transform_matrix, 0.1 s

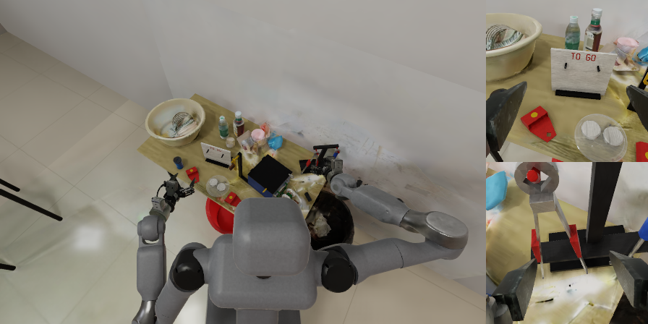R 545 -329 171, 71 7 -70, 10 -100 0, 69. L 416 336 275, 92 -25 -29, -26 -97 2, 88. Camera -101 48 1292, 51 2 -86, 2 -100 -1
right matrix: 0.698 0.097 0.709 0.545 0.070 -0.995 0.068 -0.329 0.712 0.002 -0.702 0.171; gripper: 0.069
left matrix: 0.290 -0.259 0.921 0.416 -0.057 -0.966 -0.254 0.336 0.955 0.022 -0.295 0.275; gripper: 0.088

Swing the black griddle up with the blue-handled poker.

right matrix: 0.681 0.080 0.728 0.551 0.051 -0.997 0.062 -0.366 0.731 -0.005 -0.682 0.175; gripper: 0.070
